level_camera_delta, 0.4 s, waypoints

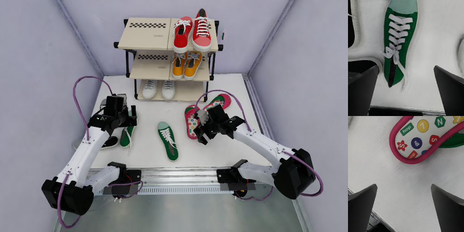R 156 763 318, -45 85 27, 65 11 75, 87. L -267 685 368, -8 78 62, 100 4 8, 88. Camera 849, -1 86 50, 100 1 0

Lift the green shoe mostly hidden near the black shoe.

R494509508508496496501 L479537473485514514499
